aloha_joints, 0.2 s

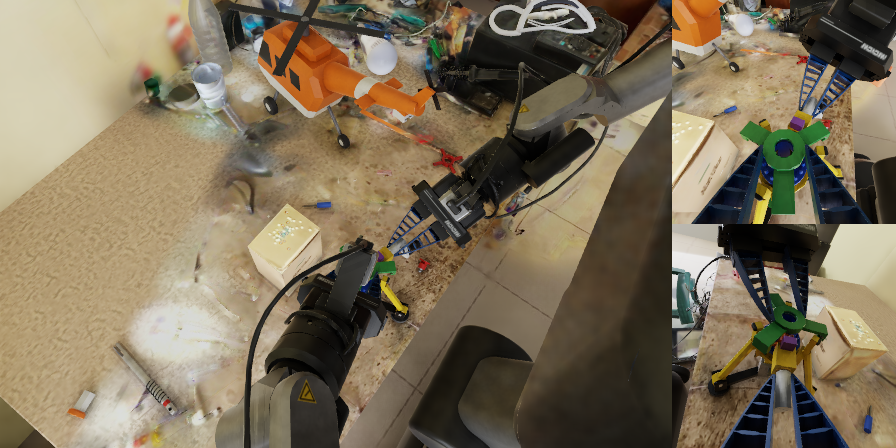R joints 1 -63 47 -111 41 -15 -46, 241 -84 118, 36 81 -46, 92 -23 31, 14. L joints -12 48 -44 -113 -97 -34 -31, 259 -2 142, 17 -84 -51, -98 -19 -1, 40. Camera 156 215 733, 27 -40 -88, -82 -57 0
[-0.213, 0.830, -0.762, -1.972, -1.691, -0.596, -0.537, 0.39, 0.022, -1.095, 0.824, -1.934, 0.716, -0.261, -0.794, 0.14]

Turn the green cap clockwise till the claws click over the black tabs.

[-0.249, 0.825, -0.755, -1.922, -1.585, -0.643, -0.445, 0.00, 0.022, -1.095, 0.824, -1.934, 0.716, -0.261, -0.794, 0.00]
